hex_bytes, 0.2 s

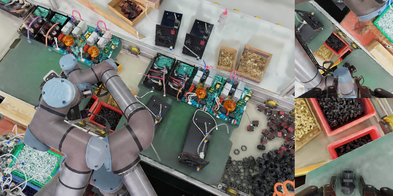R -356 1379 629, 1 100 0, -80 0 -60, 42. L -260 917 391, -11 93 36, -96 0 -28, 31. Camera 1487, 0 92 39, 100 0 0

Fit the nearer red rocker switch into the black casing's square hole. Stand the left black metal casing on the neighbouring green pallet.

83479D5A9800800800832800800800800800800A50
